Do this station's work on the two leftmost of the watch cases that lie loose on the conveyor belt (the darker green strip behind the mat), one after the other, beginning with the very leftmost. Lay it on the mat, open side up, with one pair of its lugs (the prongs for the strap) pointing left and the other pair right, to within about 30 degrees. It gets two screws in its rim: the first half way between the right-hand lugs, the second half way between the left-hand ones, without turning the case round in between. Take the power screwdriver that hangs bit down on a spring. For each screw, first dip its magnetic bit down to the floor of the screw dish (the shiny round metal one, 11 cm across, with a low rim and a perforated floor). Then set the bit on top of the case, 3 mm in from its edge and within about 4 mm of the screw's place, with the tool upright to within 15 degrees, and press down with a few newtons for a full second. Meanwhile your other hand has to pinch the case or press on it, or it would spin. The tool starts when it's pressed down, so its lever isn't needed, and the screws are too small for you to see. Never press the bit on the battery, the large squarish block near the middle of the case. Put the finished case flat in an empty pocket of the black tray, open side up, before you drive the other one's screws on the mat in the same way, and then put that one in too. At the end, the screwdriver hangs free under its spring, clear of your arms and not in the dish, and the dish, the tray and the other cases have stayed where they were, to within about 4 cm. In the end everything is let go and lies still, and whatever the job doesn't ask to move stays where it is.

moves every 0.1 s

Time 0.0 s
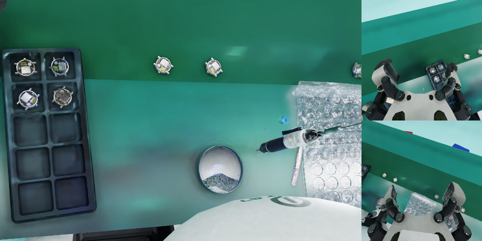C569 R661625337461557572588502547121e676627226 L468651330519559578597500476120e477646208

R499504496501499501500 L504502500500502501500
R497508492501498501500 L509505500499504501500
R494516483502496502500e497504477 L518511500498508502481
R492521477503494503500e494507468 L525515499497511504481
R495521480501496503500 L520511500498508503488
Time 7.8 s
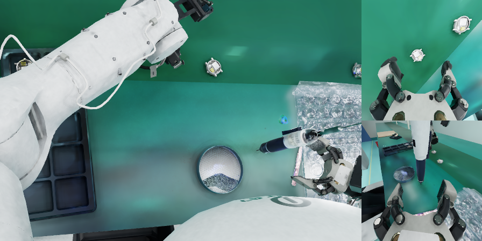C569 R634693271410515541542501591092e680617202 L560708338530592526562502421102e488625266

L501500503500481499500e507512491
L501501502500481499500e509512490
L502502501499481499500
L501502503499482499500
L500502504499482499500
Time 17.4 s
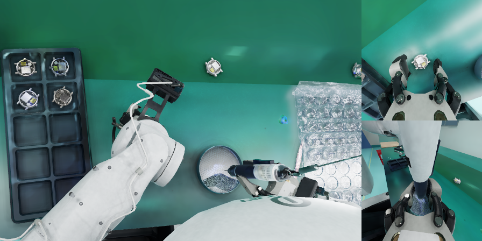C569 R596687263410504544544496590029e672622191 L552716294517592535589501455061e488648212

L501498502504517499500
L501498501506517498500
L500497501508517497500
L500498499509517496500
L500498500509517495500
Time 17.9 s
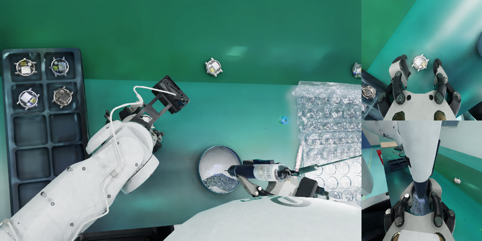C569 R596687263410504544544496590029e672622191 L554715295536585539569504427061e476645213

L500499499508517495500
L499499500508517495500
L498500500507517494500
L498500500507516494500
L498500500506516494500
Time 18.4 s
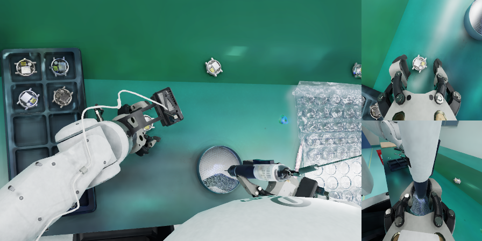C569 R596687263410504544544496590029e672622191 L555714293558574535543509410061e466641216

L498500500506517493500
L497500502506517493500
L497501501505517493500
R500502500 L497501502505516492500
R500504500 L497501502504516492500
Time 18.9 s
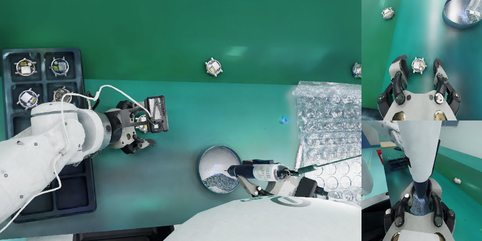C569 R596688263410504544544496590029e672622191 L556713292578560520515513402061e462638224

R500507500 L497501502503515493500
R500508500 L497501503503513494500
R501508501 L498501503502510495500
R501505501 L499501503501505498500
R500504500 L500500502501506497500
